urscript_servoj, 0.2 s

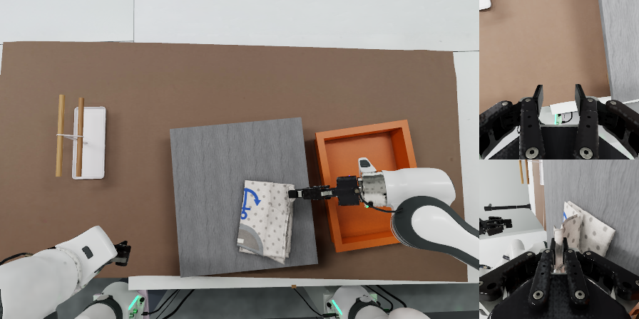R joints -92 54 101 -150 25 146 -14, 401 -157 169, -8 92 -39, 3 -39 -92, 12. L joints -20 -48 -9 -148 -6 101 -10, 279 292 239, 0 0 -100, -16 -99 0, 44. Camera 433 -1 884, 9 -1 -100, 1 -100 1
servoj([-1.6008, 0.9426, 1.7597, -2.6265, 0.4307, 2.5501, -0.2411]) # right
rq_move(220) # right
servoj([-0.3432, -0.8377, -0.1612, -2.5886, -0.1127, 1.7712, -0.1679]) # left
rq_move(128) # left

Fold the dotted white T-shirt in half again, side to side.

servoj([-1.6038, 0.9313, 1.7598, -2.6247, 0.4270, 2.5482, -0.2354]) # right
rq_move(255) # right
